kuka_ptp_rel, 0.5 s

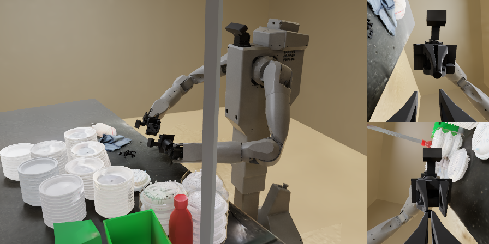R joints -50 -48 76 88 -120 -35 34, 582 -22 186, 8 100 0, 26 -3 -96, 4. L joints 27 40 -45 -88 107 47 27, 570 27 171, 10 -99 1, -25 -1 97, 26. Torso joints -129. Base. Camera 1032 1725 902, -31 -89 -34, -94 33 0

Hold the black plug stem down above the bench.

R: PTP_REL {A1 0.75, A2 1.05, A3 0.01, A4 -0.93, A5 0.63, A6 0.36, A7 2.12}
R: GRIP(0.0)
L: PTP_REL {A1 3.34, A2 1.24, A3 -4.15, A4 0.49, A5 2.38, A6 -1.65, A7 1.45}
SET_base({forward 0.0, left 0.0, turn_left 0.06})
